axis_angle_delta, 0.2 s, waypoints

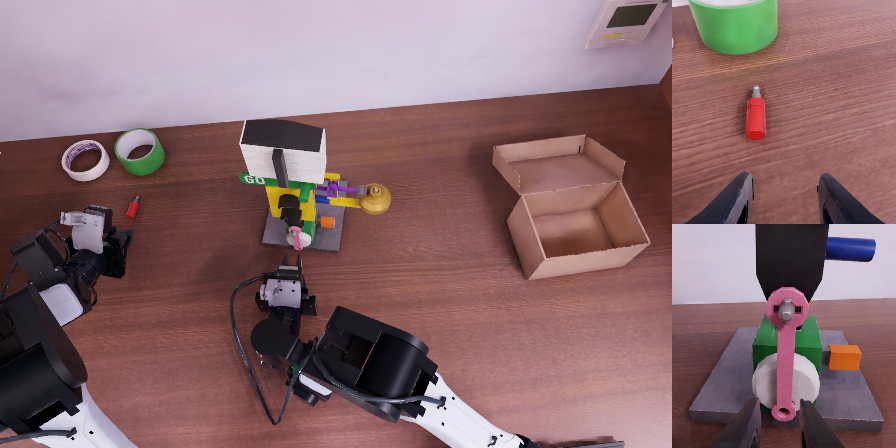R 381 61 65, 98 -17 -3, -17 -98 1, 21. L 482 387 49, 83 -28 -49, -31 -95 2, 32. Camera -1 1 919, 47 -3 -88, -9 -100 -2

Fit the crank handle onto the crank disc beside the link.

right position: -0.9 -2.2 0.5; rotation: -0.05 0.18 0.98 8.5; gripper: 2.1
left position: 1.8 1.3 -1.0; rotation: 0.26 0.12 0.96 4.2; gripper: 3.2
